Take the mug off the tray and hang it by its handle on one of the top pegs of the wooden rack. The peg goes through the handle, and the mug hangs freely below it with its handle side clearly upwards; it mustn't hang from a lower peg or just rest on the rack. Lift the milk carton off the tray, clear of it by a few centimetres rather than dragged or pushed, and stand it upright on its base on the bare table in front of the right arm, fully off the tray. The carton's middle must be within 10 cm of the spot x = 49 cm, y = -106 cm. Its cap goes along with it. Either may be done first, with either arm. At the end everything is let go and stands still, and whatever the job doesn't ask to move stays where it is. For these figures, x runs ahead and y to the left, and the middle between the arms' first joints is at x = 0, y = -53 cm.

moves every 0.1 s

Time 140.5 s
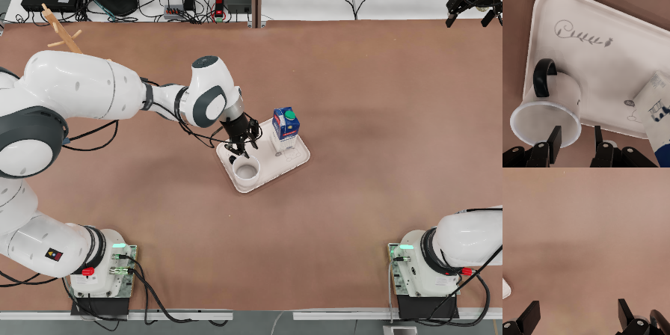C569 R638656407500600491600499499088e635593295 L496734352532591472566500575041e399604312

hold
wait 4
L502508496
L505516492
L508526489
L511532489
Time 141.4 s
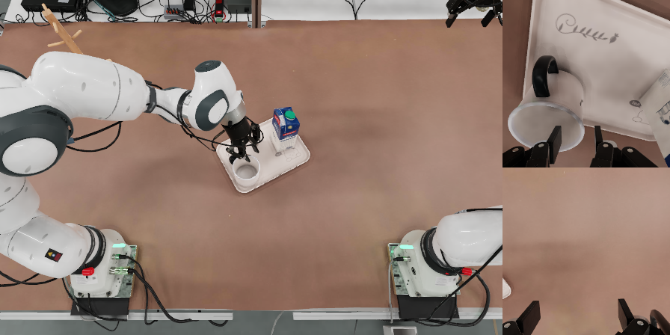C569 R638656407500600491600499499088e635593295 L497736350531590471567501574041e400605314

L511533491
L510532494
L507521498502499500460
L504511502502499500460
L502504505503499500462
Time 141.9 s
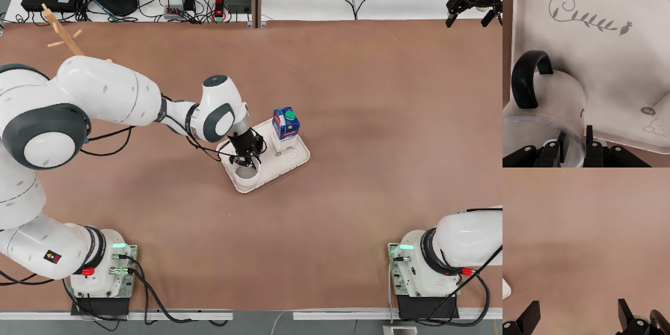C569 R638656407500600491600499499088e635593295 L500746346532590470567502575017e404610318

L500500506503499500478
L498500504503500500489
L498501504503500500489
L498501504503500500489
L498501503
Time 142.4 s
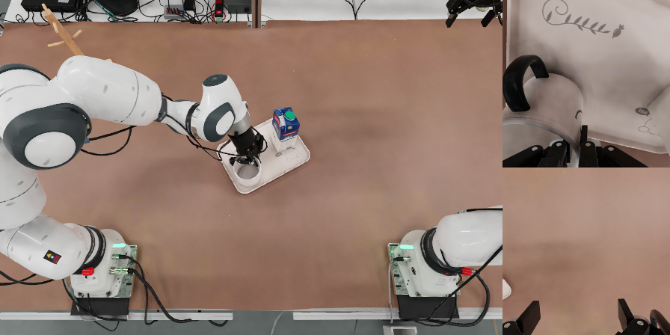C569 R638656407500600491600499499088e635593295 L501746347532590471566501575012e404610318

L497501501
L496501500
L496501500
L496492500
L496483500
L496470500
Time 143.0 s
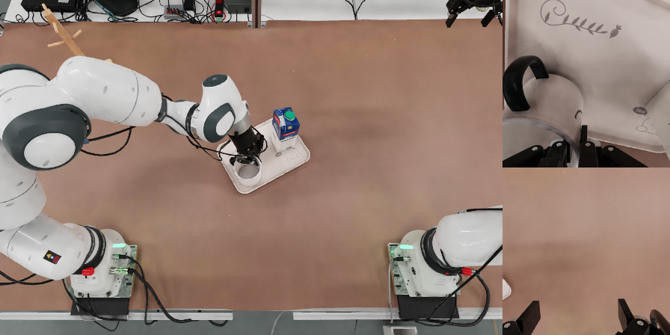C569 R638656407500600491600499499088e635593295 L501745348533590472566499575011e404610317

L496457499
L495455497499500502491
L493457494498500502491
L492469493498500502491
L492480493
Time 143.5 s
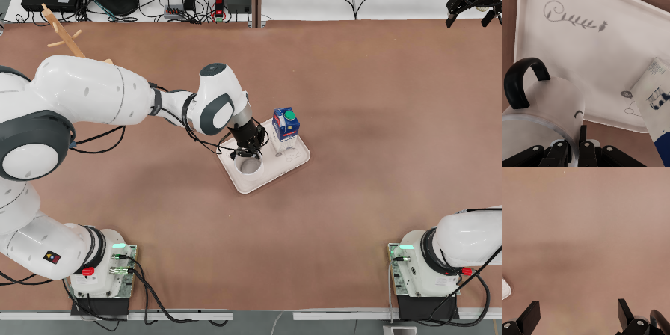C569 R638656407500600491600499499088e635593295 L502734349533591475566497575010e402605312

L492489493497501502491
L493493493497501502491
L494493494497501502491
L496492496
L497492499
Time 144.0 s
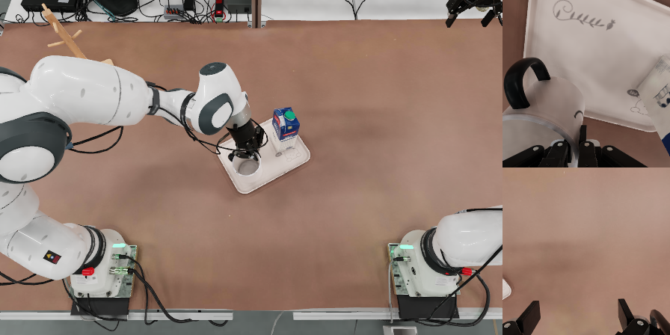C569 R638656407500600491600499499088e635593295 L501733347531591472566500575010e401604311

L498494501
L499497502
hold
L501502500
L502502499
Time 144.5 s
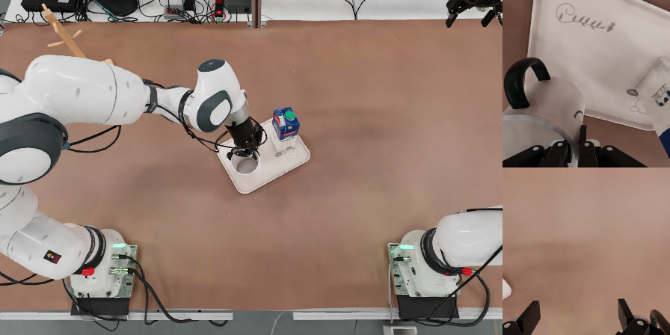C569 R638656407500600491600499499088e635593295 L500731347531591472566500575010e400603310

L502502499
L502502499
L502502499
L502502500
L501502500
L501502501
L501502501
R495502498 L496501502501501499491
R490504497500499500500 L491499504502503499491
R476509493501498500500 L483497506504505499491
R463513489501496500500 L477493508506508499491
R444519482502495500500 L461487512510513499491
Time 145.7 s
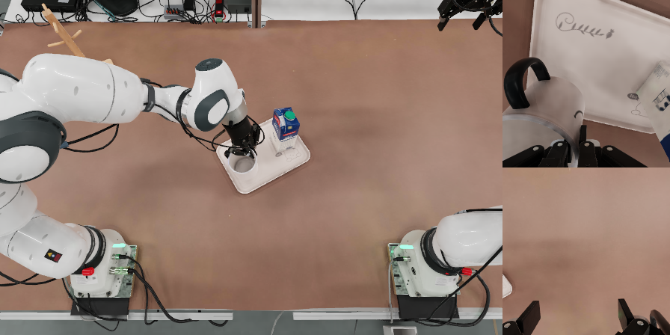C569 R634658407501600491600499501088e635593294 L498732349530591473568499573010e399603310

R430523475503494501500 L447480515514517499491
R422525469503494501500 L430473519517521499491
R418526465504494501500 L418468521520523499491
R418527464504494502500 L411465522522525499491
R419527465504494502500 L408465521523526499491
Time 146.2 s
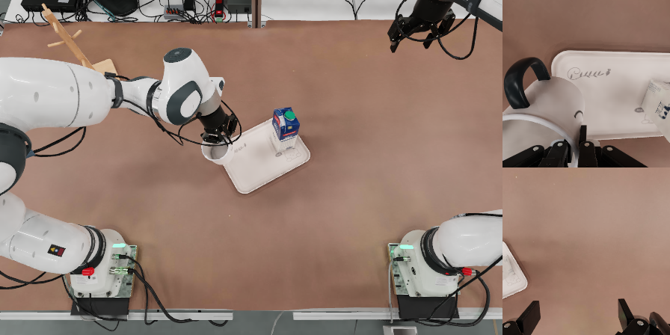C569 R603669399503600493599498512088e630592288 L474726359527595483585485550010e390596299

R420528466503494502500 L408465521523526499491
R421527467503494503500 L410465520523526499491
R421527469503493503500 L413466521523526498491
R421527470503493503500 L416466521523526497491
R420527471502494503500 L418466522523526497491
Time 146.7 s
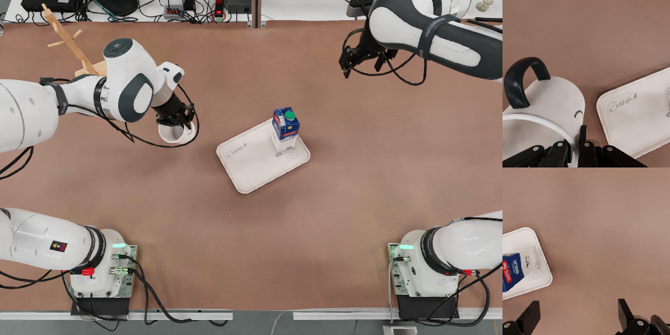C569 R575679389503600496597498522088e627591285 L445717368523597498596477518010e381590280

R419528472502494503500 L420465521522525496491
R418530474501494502500 L422465521522525495491
R419532476501494502500 L424464522523525495491
R423536480501494502500 L425465522523526495491
R427538484502494501500 L426465522523526495491
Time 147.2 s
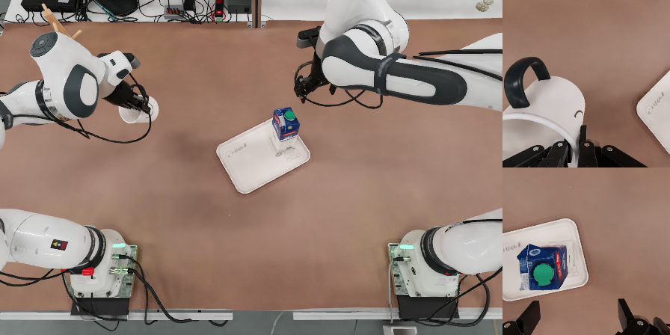C569 R542692376500600498595501532088e621593290 L410707380527595514594476477010e371590265

R439541490502495500500 L427465522523526495491
R448544494502496499500 L428465524523526495491
R465539500501497499500 L429465524523526495491
R478532504 L430464525523526494491
R488518507 L433463528523526494491
